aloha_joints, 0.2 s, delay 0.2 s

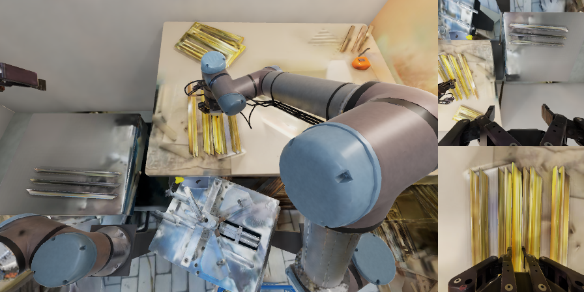R joints 116 -57 93 -128 -91 22, 539 16 44, 5 0 -100, -8 100 -1, 21. L joints 73 -126 112 -101 -82 -15, 369 447 423, 46 0 -89, -1 100 0, 88. Camera 72 9 764, 40 -2 -92, -1 -100 1
[1.267, -2.208, 1.959, -1.770, -1.434, -0.268, 1.00, 2.017, -0.994, 1.622, -2.234, -1.585, 0.384, 0.23]

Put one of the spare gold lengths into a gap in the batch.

[1.267, -2.208, 1.959, -1.770, -1.434, -0.268, 1.00, 2.020, -0.983, 1.626, -2.249, -1.585, 0.385, 0.00]
